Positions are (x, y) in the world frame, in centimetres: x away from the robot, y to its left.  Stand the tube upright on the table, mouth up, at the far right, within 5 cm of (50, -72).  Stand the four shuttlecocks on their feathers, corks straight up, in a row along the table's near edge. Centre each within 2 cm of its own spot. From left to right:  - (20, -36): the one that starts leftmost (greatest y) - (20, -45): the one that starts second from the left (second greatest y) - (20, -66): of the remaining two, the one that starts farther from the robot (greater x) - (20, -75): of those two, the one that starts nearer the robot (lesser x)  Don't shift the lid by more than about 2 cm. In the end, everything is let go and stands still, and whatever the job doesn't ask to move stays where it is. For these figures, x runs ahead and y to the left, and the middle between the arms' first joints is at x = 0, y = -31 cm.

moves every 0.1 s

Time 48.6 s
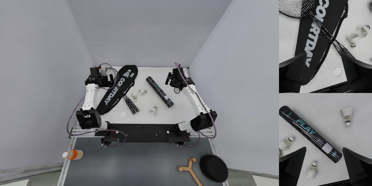C559 R579686380514572568597505475086 L444693381525573564597477489086

R501502502502499501478
R503504505503499501478
R507509511507497502485
R512506519513495503500
R519509527520494503500
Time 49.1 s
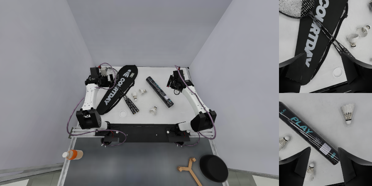C559 R582695380512574566597506476064 L444693381525573564597477489086

R522509533525492502500
R525511537527491500500
R528511540529491498500
R531509538530491495500
R533507534530492493500
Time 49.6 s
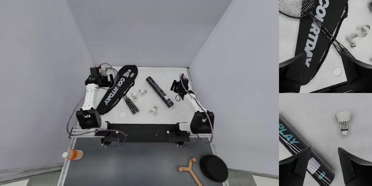C559 R595712385508562578598510481064 L444693381525573564597477489086

R535503528530492491500
R536501523530493489500
R536503517528494487500
R535503513526495486500
R525501520523495488500
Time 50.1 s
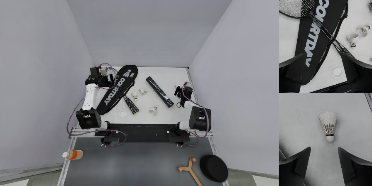C559 R609727385511547588599506485064 L444693381525573564597477489086

R517499527520495490500
R509494532518495492500
R506492530516496493500
R506487525514498494500
R506484521512499495500
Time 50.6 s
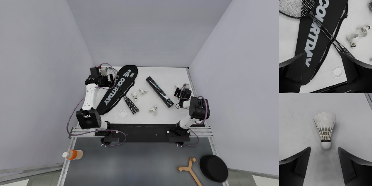C559 R611734390510540591599503488064 L444693381525573564597477489086

R505481517511499496500
R504479515510499496500
R504480513509499496500
R504481512508499497500
R503482512508499497500
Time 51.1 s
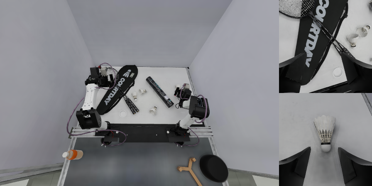C559 R611734392510537592599502488064 L444693381525573564597477489086

R503483511507499497500
R503483511507499497500
R503484511507499497500
R503484511507499497500
R503484511507499497500
R503484511507499497500
R503484511507499497500
R503485510506499497500
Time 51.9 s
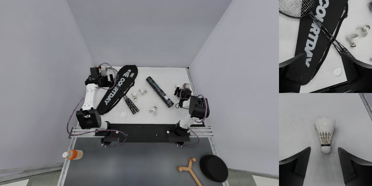C559 R612732393510535593599501489064 L444693381525573564597477489086

R503487508505499498500
R502489507504500498500
R502490507504500498500
R503490507503500498500
R503491506503500499500
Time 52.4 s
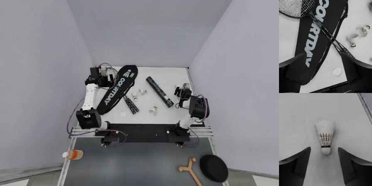C559 R612731393510533594599501489064 L444693381525573564597477489086

R502491506503500499500
R502492506
R502492506503500499500
R503492506
R503492506
R503492506
R503492506
R503492506
R502492505
R502494504
R501497502
R501498501
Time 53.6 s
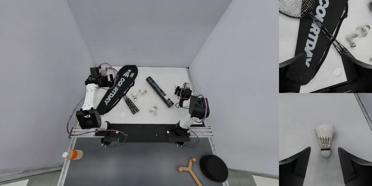C559 R612730394510531594599501489064 L444693381525573564597477489086

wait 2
R501501502
R501503504
R502508507
R502513510
R502515512
R502516513501499499500
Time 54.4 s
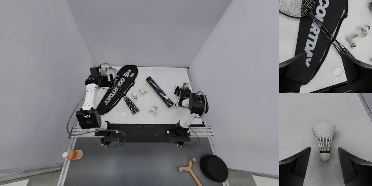C559 R613735397510533594599501489064 L444693381525573564597477489086

R502512512
R501508511503499499500
R501504509503499499500
R500501507
R500498504502500499492
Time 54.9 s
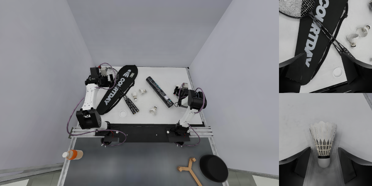C559 R613740400509532594600500490063 L444693381525573564597477489086

R500497502501500499492
R500498501501500499484
R499499501501500500484
R499499500501500500484
R499500500500500500484
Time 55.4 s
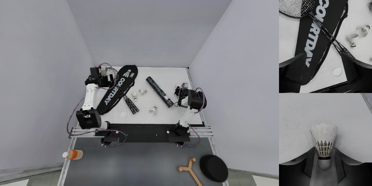C559 R613739401509531595600500490041 L444693381525573564597477489086

R499501499499500500484
R499501499499500501484
R499496499499500501484
R499491499499500501492
R499479498498500502492
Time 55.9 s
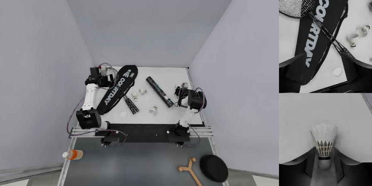C559 R613739401509531595600500490039 L444693381525573564597477489086

R499467497497501504492
R499466492492502510490
R499476485486503517490
R496497473478505526490
R493515464471507532490
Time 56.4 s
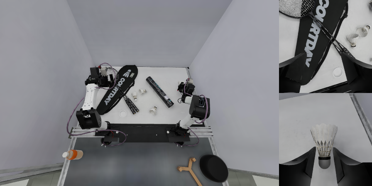C559 R615724401508535593599510487039 L444693381525573564597477489086

R488520456468509536490
R485516453468510538490
R483509449469513539490
R482504447470515539490
R480503444469517539490
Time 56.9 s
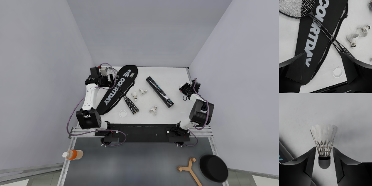C559 R615724389501563578586539467039 L444693381525573564597477489086

R478503441468518538490
R476502439467520538490
R474501437466521537490
R473499436465522537490
R473497436465523536490
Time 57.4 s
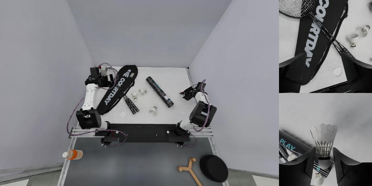C559 R613723373489583555557551435039 L444693381525573564597477489086

R473494436464525535490
R473493436463526535490
R473491438462527534490
R473490439461527534490
R472491443462526533490
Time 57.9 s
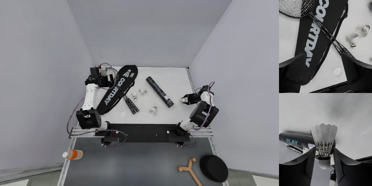C559 R610720357474591531518536409039 L444693381525573564597477489086

R472490446463525532490
R473498454468520527490
R475506461472517524490
R477515471479511518490
R478521476484508515490
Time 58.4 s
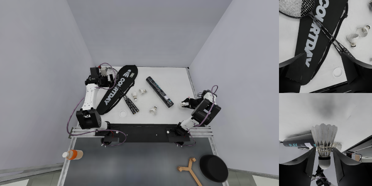C559 R608723348460590516493514401039 L444693381525573564597477489086

R478520479487505512490
R483515484491504509490
R485508487492503508490
R485504487492503508490
R485501486492503508490
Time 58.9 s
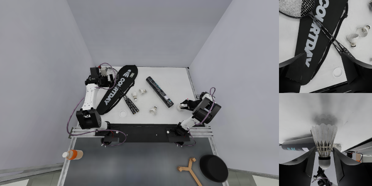C559 R607728347458590514492512401039 L444693381525573564597477489086

R484500485492503508490
R483500484491503508490
R483500484491503509490
R483499483491503509490
R483499483491502509490
R482499483491502509490
R482499483491502509490
R482499483491502509490
R482499483491502509490
R482499483491502509490
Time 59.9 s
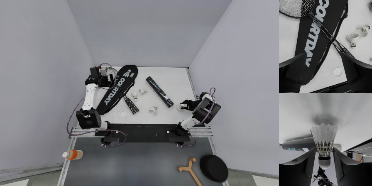C559 R607728347458590514491511401039 L444693381525573564597477489086

R483499484491502508490
R486498487492502507490
R490497490494501505490
R493497493496501504490
R493497493496500503490
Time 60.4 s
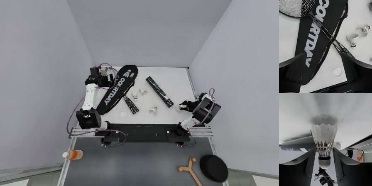C559 R605729345455588511489507401039 L444693381525573564597477489086

R493497493496500503490
R493497493496500503490
R493497493496500503490
R493497493496500503490
R494498494496500503490
R496499495497500502490
R498499497
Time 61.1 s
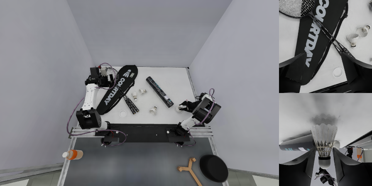C559 R604728343453588509489504401039 L444693381525573564597477489086

hold
hold
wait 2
R500504501500500501490
R500508503499501503490
R499511502497501504490
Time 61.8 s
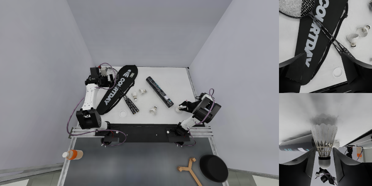C559 R603729343451587507489501401039 L444693381525573564597477489086

R498513501496500505490
R499511501497500504490
R500510501498500503490
R501507502
R501505503
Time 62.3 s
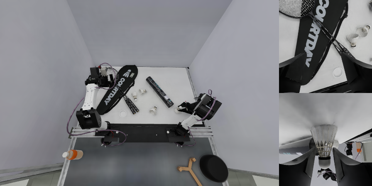C559 R602732342446584501488494401039 L444693381525573564597477489086

R501503503502500500525
R502503503502500499525
R502503503502500499520
R502503503
R502503503
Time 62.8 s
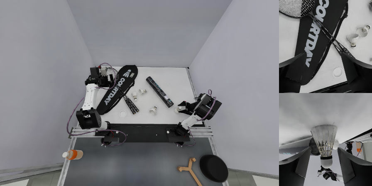C559 R602732342445584501488494401062 L444693381525573564597477489086

R502503503
R504497503
R505491503
R502478503502493499500
R499465503502486499500
R489459504504474498500
R478459501505463497500
R471465499506456496500
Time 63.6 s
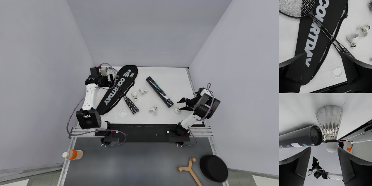C559 R598723345447584492511498401062 L444693381525573564597477489086

R473468500508454496500
R480473507512454495523
R484477514514455495523
R487483521516455494517
R488487526518455494500
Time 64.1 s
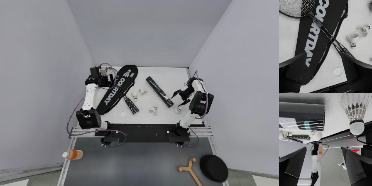C559 R588714352459589480561510421085 L444693381525573564597477489086

R488490529519455494500
R488491532520455494500
R487493534520454494500
R486494536520454493500
R485495538520454493500
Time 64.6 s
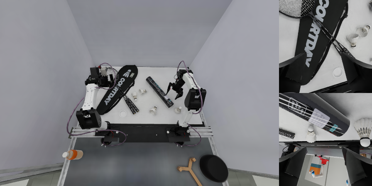C559 R579712364474595484592520467085 L444693381525573564597477489086

R484495540521454492500
R483494542522455492500
R482493544522455491500
R479491547524457491500
R477491549524457491500
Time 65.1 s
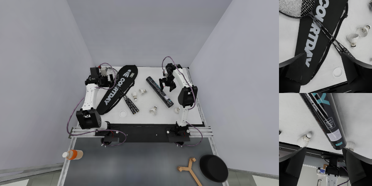C559 R568710378486599495596515522085 L444693381525573564597477489086

R478500545522463491500
R480508544521468492500
R489519536516479494500
R495524532514487496500
R499523526511493498500
